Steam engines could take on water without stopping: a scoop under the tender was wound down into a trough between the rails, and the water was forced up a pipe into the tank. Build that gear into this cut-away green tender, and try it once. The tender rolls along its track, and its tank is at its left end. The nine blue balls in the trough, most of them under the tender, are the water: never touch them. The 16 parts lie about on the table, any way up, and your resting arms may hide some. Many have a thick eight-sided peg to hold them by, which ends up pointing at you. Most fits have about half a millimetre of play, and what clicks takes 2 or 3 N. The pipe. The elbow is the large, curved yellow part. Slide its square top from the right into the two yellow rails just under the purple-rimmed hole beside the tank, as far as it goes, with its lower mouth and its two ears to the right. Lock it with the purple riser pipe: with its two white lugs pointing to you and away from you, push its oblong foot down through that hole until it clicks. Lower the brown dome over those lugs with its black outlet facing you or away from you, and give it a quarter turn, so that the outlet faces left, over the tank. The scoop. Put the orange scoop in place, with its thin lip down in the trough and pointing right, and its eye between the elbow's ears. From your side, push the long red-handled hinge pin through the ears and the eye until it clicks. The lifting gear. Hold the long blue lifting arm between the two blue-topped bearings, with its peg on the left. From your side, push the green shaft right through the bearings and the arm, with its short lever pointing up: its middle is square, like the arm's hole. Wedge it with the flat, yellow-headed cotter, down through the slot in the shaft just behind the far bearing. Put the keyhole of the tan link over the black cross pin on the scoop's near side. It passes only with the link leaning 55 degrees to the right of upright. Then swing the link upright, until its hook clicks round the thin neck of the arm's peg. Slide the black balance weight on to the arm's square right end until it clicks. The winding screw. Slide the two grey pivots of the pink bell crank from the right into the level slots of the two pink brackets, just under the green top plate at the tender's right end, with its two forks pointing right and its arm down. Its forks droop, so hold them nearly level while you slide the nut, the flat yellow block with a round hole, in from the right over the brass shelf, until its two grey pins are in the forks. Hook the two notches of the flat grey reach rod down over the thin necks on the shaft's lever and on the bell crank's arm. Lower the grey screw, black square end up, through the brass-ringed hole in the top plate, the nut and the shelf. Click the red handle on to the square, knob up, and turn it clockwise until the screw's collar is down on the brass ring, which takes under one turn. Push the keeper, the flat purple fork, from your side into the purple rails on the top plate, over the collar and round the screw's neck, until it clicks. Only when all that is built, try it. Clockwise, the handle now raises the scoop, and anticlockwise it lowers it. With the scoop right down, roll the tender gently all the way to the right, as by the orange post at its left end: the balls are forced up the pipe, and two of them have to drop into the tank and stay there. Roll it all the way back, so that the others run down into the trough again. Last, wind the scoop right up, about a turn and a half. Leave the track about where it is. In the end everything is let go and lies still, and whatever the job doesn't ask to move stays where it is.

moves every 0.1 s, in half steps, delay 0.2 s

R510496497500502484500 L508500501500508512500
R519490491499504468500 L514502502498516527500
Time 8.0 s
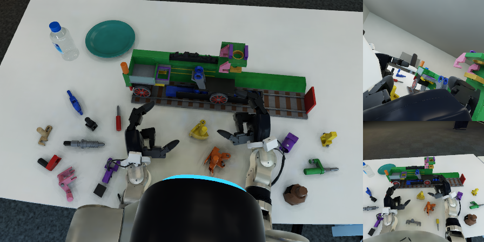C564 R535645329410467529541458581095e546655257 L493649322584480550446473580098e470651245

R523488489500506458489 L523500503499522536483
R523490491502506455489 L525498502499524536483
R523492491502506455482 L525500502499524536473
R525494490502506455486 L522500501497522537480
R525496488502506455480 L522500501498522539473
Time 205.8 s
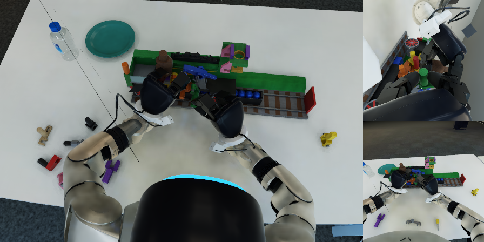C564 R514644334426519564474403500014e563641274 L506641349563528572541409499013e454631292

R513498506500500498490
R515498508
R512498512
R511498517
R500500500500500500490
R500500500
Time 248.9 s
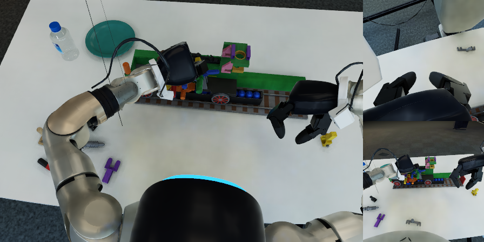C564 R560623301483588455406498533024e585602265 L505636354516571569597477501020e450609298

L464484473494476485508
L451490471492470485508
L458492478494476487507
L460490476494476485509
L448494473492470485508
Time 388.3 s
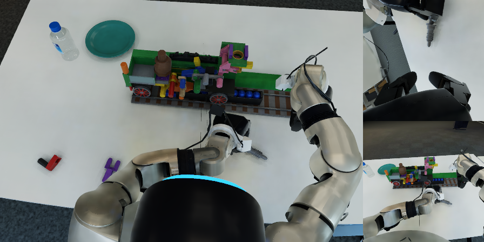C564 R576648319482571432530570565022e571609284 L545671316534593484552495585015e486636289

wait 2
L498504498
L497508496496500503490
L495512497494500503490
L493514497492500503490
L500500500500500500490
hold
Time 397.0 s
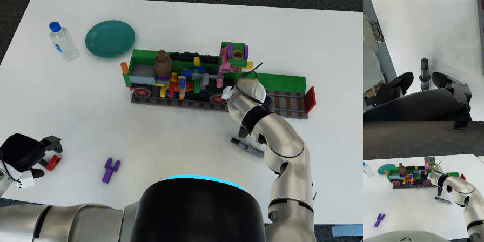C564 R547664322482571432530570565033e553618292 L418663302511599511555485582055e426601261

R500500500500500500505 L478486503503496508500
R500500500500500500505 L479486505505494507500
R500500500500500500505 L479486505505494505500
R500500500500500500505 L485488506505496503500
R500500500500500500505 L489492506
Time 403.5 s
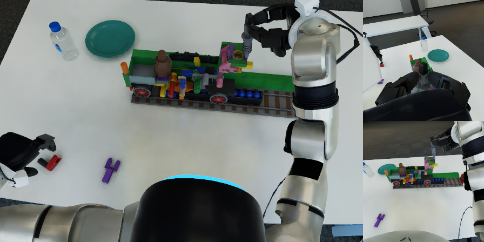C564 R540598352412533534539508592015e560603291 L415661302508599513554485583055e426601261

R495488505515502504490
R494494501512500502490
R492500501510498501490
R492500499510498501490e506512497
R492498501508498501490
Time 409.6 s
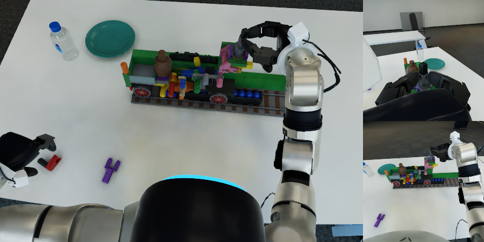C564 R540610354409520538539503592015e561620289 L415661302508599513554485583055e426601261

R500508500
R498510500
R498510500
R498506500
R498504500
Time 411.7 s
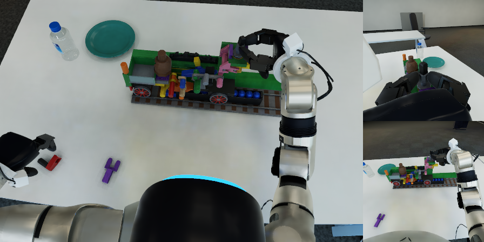C564 R540615354409519538539501592015e561624287 L415661302508599513554485583056e426601261

R500512500
R500512500
R500512500
R500512498
R500512498
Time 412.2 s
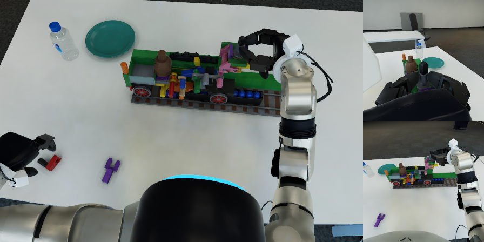C564 R540615354409518538539499592015e561625287 L415661302508599513554485583056e426601261

R500512498
R500500500500500500490
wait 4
R500498500
R502498500500500500519
R500500500500500500519
R500498500500500500513
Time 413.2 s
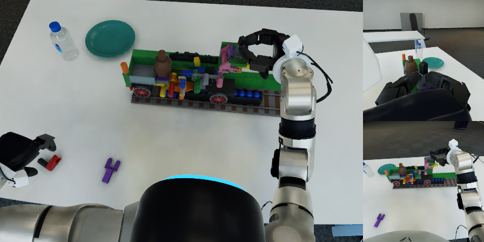C564 R540615354410518538539499592015e561625287 L415661302508599513554485583056e426601261

R502492502502500500511
R502492502502500500508
R502490502504500499507
R500488500504500499506
R500490500504500499506
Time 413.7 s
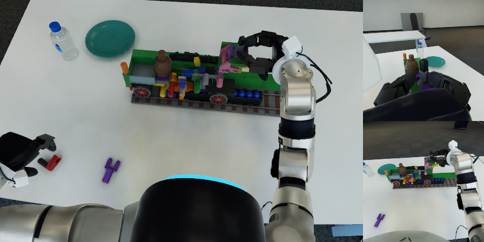C564 R540617354409518538538501592023e561625287 L415661302508599513554485583056e426602261

R519488491502500500505 L502514500
R538488484502500500505 L504530501
R557490476500500500505 L502538502
R567496472498498502505 L498538502
R559498475498498502505 L496530501
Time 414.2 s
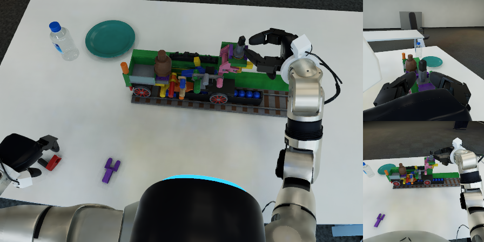C564 R547614352410520539540498592024e565624285 L417665303510599513554484582056e425605261

R559500477501498504505 L496524501
R565504476499498504505 L496520499
R577502475499498504505 L498518498
R554502480499498504505 L498514498
R550504481499498504505 L498508498498498502460
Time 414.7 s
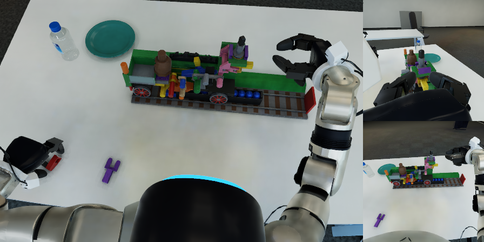C564 R562613347410520539539498592024e572622280 L417671303509599513554484582056e425610261

R550504481499498504505 L498508498498498502460
R558504481501500504505 L504506499498500500460
R546504485501500504505 L504504499498500498462
R532504487498500502505 L504504497498500498462
R527504490498500502505 L504504497498500498462
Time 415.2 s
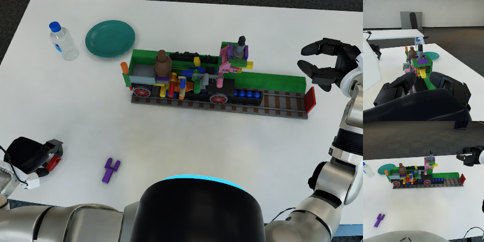C564 R573612343410519538539498592024e577620276 L416671303507599513555485582041e426611261

R525502490500500502505 L502504498
R523502493500500502505 L502504498
R521500493500500502505 L502504498
R521498493500500502505 L501504496
R519498493500500502505 L501504496
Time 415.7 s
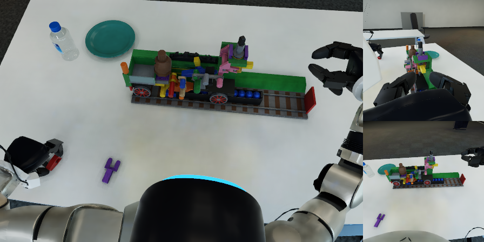C564 R578613341409519538538499592024e578619275 L416671303507599513555485582041e426611262

R519500493500502502505 L502504498
R515502494500502500505 L502504498
R509500495500500500505 L502504498
R506502497500500500505 L501504496
R506502497498502502505 L501504496
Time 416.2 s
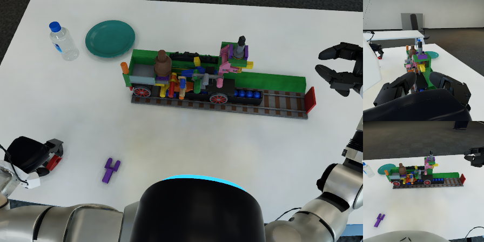C564 R580612340409518538538498592024e579617274 L416671304507599513555485582041e426611262

R506500497500502500505 L501504496
R504500497498502500505 L501504496
R504502499500500502505 L501504496
R502502500500500502505 L501504496
R502502500500500500505 L501504496
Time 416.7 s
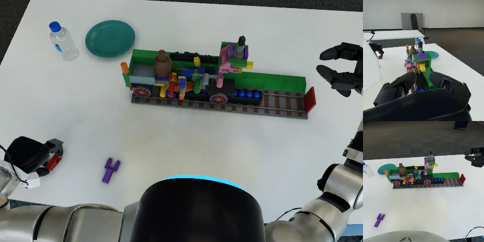C564 R581612340409518538539499592024e579617274 L416671304507599513555485582041e426611262

R500500500500500500505 L501504496
R498500500500500500505 L501504496
R500500500500500500505 L501504496
R500500500500500500505 L501504496
R500502500498500500505 L501504496
R500502500498500500505 L502502498
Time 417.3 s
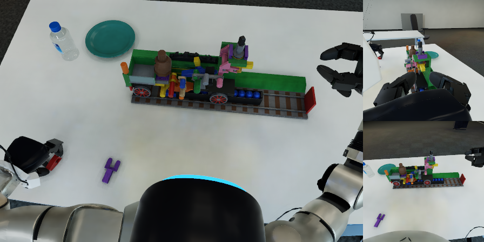C564 R581612340409518538539498592024e579617274 L416671304507599513555485582041e426610261

R500502500498500500505 L501488496
R500500500500500500505 L503472495
R500500500500500500505 L522448499498504500490
R500500500500500500505 L538426509499506504490
R500500500500500500505 L569414514497512507490
R500500500500500500505 L591414517495516507490
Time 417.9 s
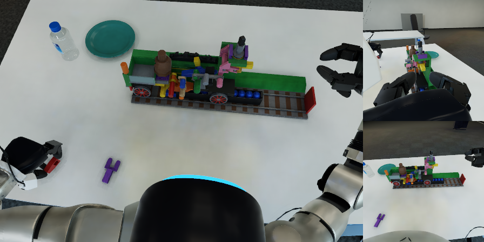C564 R581613340409518538539499592024e579617274 L418664301505600507557491582041e427600261

R500500500500500500505 L604416519495520509490
R500500500500500500505 L605420515494520511490
R500500500500500500505 L608422517496522517490
R500500500500500500505 L602430509495522519490
R500500500500500500505 L592450493488522528490
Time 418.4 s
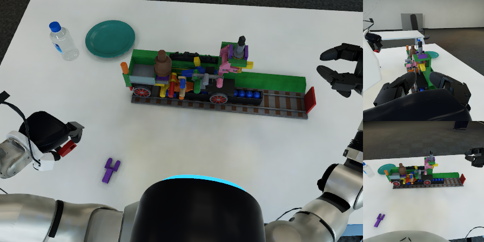C564 R581613340409518538539499592024e579617274 L441641309497600509570496571041e434580262

R500500500500500500505 L588454495491524534490
R500500500500500500505 L597442516507526533490
R500500500500500500505 L604426533521530531490
R500500500500500500505 L594432535524524529490
R500500500500500500505 L578436535528518526490
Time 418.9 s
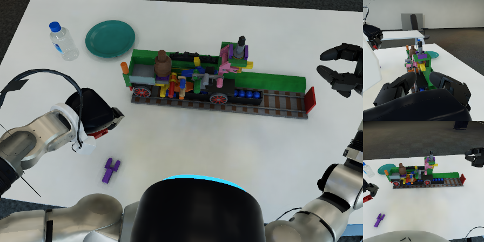C564 R581613340409518538539499592024e579617274 L462630310476597508582516554041e432584258

R500500500500500500505 L559444534529514522490
R500500500500500500505 L556444536533512521490
R500500500500500500505 L556446538536512523490
R500500500500500500505 L550454535533508519490e536514580
R500500500500500500505 L546460538533506517490e545500570
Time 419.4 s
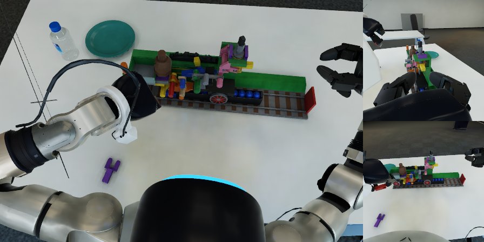C564 R581613340409518538539499592024e579617274 L480621316464589527587523543041e432595277

R500500500500500500505 L552462539535506517490
R500500500500500500505 L547466534530506514490
R500500500500500500505 L548462537536504513490
R500500500500500500505 L555460543538506513490
R500500500500500500505 L550462535536506509490
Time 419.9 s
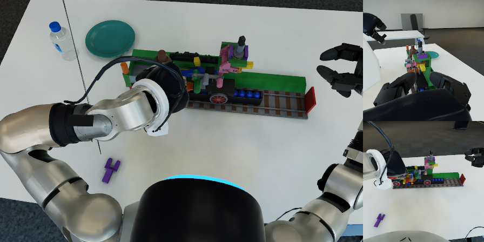C564 R581613340409518538539499592024e579617274 L490616322454577545587527542041e443596293

R500500500500500500505 L548464537537506507490
R500500500500500500505 L558460540542508508490
R500500500500500500505 L552462535537508505490
R500500500500500500505 L550462537539506504490
R500500500500500500505 L558460540543508504490
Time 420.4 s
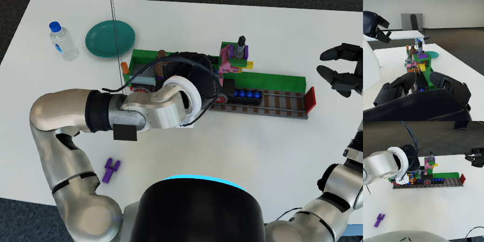C564 R581613340409518538539499592024e579617274 L503612329452560564587526541041e454596300

R500500500500500500505 L553462533537508503490
R500500500500500500505 L550462537538508500490
R500500500500500500505 L558460540544510500490
R500500500500500500505 L553460531538510500490
R500500500500500500505 L552458535540508498490
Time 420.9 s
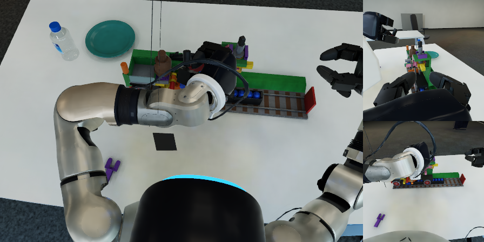C564 R581613340409518538539499592024e579617274 L514609337453542578588521542041e464596303

R500500500500500500505 L560458540544510498490
R500500500500500500505 L551462531538510496490
R500500500500500500505 L547460534538510495490
R500500500500500500505 L549460533537510493490
R500500500500500500505 L548462527535510493490
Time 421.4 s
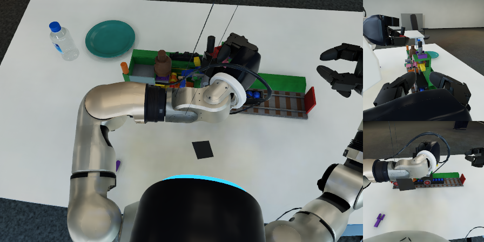C564 R581613340409518538539499592024e579617274 L524607344457522587590514541041e474598304

R500500500500500500505 L536464527529508494490
R500500500500500500505 L531468522525508494490
R500500500500500500505 L531472520523508495490
R500500500500500500505 L526472514521506493490
R500500500500500500505 L522472511517506493490
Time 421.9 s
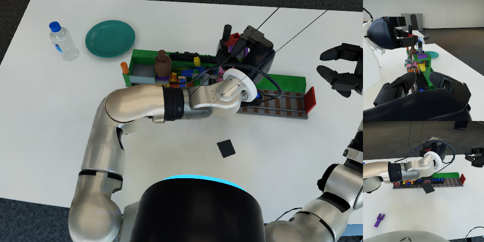C564 R581613340409518538539499592024e579617274 L532606350462508592592506538041e480600304

R500500500500500500505 L517478508513506494490
R500500500500500500505 L515484504512506496490
R500500500500500500505 L514488502512506496490
R500500500500500500505 L516486502512506496490
R500500500500500500505 L514484502511504494490
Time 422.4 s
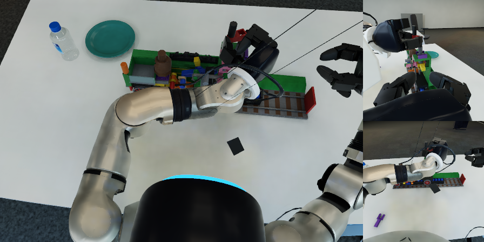C564 R581613340409518538539499592024e579617274 L535607353464503593593503536041e483603304

R500500500500500500505 L512484498508504497490
R500500500500500500505 L510482497506504497490
R500500500500500500505 L509482495504504497490
R500500500500500500505 L509482495504504497490
R500500500500500500505 L510482497504504497490
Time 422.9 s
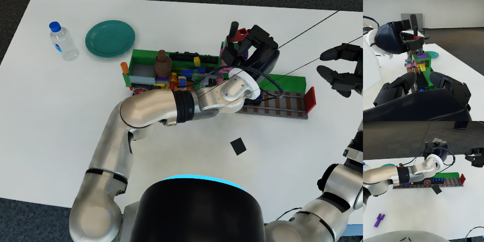C564 R581613340409518538539499592024e579617274 L535607353464501593593501536041e484604303

R500500500500500500505 L508482497506504497490
R500500500500500500505 L506484497
R500500500500500500505 L502488498
R500500500500500500505 L502492500
R500500500500500500505 L500496500
